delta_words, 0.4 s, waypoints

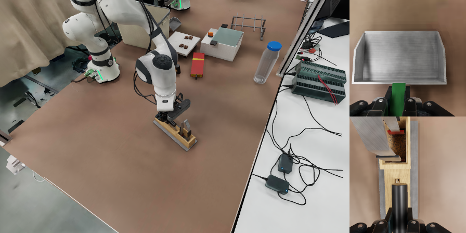R -54 762 535, 0 100 0, -71 0 -71, 22. L -88 799 1583, 20 98 -8, -56 5 -83, 19. Camera 851, -3 81 59, 100 3 0

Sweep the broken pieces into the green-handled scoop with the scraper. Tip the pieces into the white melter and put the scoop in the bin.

R right 6 up 58 away 58 tipaway 1 ccw 2 close 21 L right 76 up 27 near 49 cw 11 tipleft 4 close 19
